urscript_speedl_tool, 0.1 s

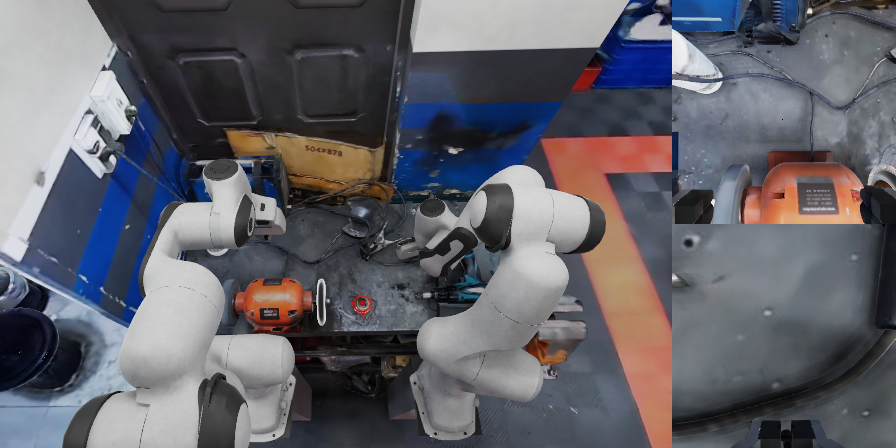R 281 1145 543, 12 99 -2, 97 -12 23, 5. L -248 862 463, -2 100 -1, 100 2 1, 78. Camera 1181, -2 87 50, 100 2 0

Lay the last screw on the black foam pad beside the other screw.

speedl(in_tool([-0.076, 0.077, 0.086, -0.23, -0.08, 0.37]), a=5) # right
rq_move(250) # right
speedl(in_tool([0.000, 0.000, 0.000, 0.00, 0.00, 0.00]), a=5) # left
rq_move(0) # left
